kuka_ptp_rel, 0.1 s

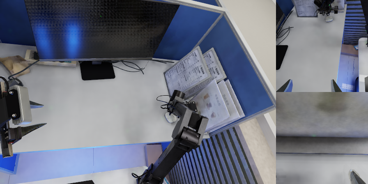R joints -28 113 66 -11 40 51, 327 -609 43, 0 -75 -66, -100 0 0, 87. L joints -30 66 96 -64 35 35, 199 86 415, 27 -83 -49, -96 -22 -16, 45. Camera 10 -7 878, 46 -33 -82, -15 -94 30

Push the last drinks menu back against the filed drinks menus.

R: PTP_REL {A1 0.83, A2 -4.49, A3 -0.50, A4 -4.67, A5 0.47, A6 1.05}
R: GRIP(87.8)
L: GRIP(45.7)
